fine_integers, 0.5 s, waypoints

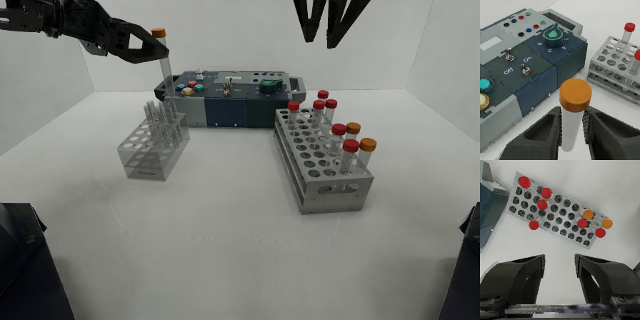R 249 -97 248, 1 2 -100, -87 -49 -2, 35. L 306 146 221, 58 -70 -41, -78 -63 -1, 15. Camera -117 8 313, 80 2 -60, 1 -100 -2
24881,-9672,24804,-26905,15727,-33,3457,30554,14556,22053,20871,-10005,13491,1455

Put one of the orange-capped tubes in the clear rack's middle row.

22532,-15593,19913,-26556,16810,89,3470,31573,16966,20014,20443,-10258,13336,0
